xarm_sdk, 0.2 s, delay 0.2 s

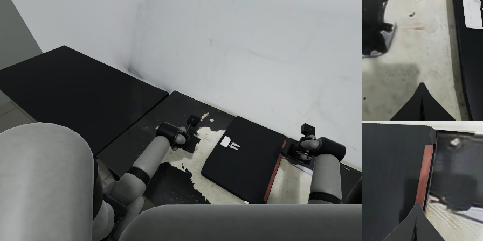R 488 -384 64, 57 -6 -82, -41 -88 -22, 0. L 521 8 62, 37 -45 -81, -59 -79 17, 0. Base. Camera 64 60 708, 68 0 -73, 0 -100 -1
right.set_servo_cartesian([488.1, -384.3, 63.8, -164.7, -31.4, -33.2])
right.set_gripper_position(0)
left.set_servo_cartesian([521.5, 8.2, 62.0, 168.0, -33.8, -30.2])
left.set_gripper_position(0)
base.move(0.0, 0.0, 0.0)

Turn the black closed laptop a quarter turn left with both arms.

right.set_servo_cartesian([481.6, -391.6, 63.5, -163.2, -30.1, -36.0])
left.set_servo_cartesian([517.1, -10.6, 60.7, 166.0, -33.0, -31.3])
